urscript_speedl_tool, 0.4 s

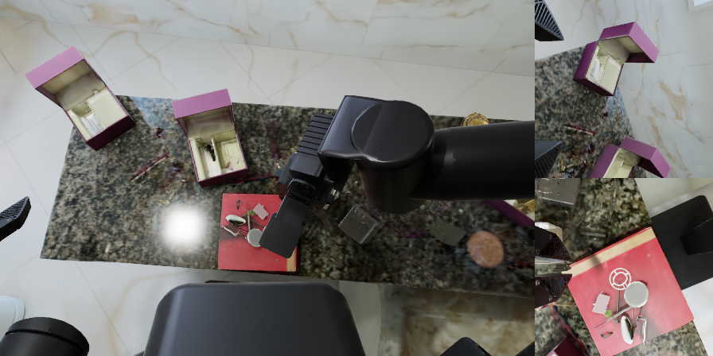R 55 644 146, -4 100 0, -89 -3 45, 14. L -434 558 161, 38 58 72, 88 2 -48, 103. Camera 742, 0 96 29, 100 0 0

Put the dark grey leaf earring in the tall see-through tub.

speedl(in_tool([-0.127, -0.075, 0.033, 0.08, -0.07, -0.04]), a=5) # right
rq_move(255) # right
speedl(in_tool([0.000, 0.000, 0.000, 0.00, 0.00, 0.00]), a=5) # left
rq_move(0) # left
